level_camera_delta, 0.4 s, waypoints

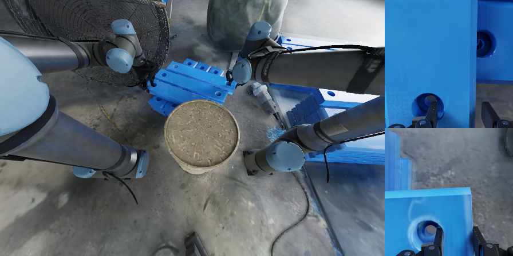R 275 519 545, 7 99 14, 90 0 -43, 36. L -262 524 520, 1 100 -1, -43 0 -90, 53. Camera 630, 1 91 42, 100 -1 0

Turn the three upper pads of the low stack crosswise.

R484500506500500500464 L499479501500500500501
